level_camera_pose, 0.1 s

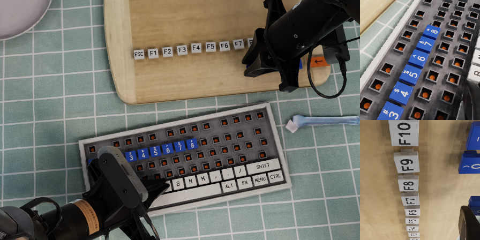R 91 814 368, -49 87 -8, 10 -3 -99, 14. L -53 841 187, 68 58 46, 56 0 -83, 0. Camera 872, -2 94 33, 100 3 0
R523704342451587492510497401014 L487710297568558546556500417000

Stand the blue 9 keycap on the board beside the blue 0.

R525706345451587493510498401000 L486712296566560544556500417000
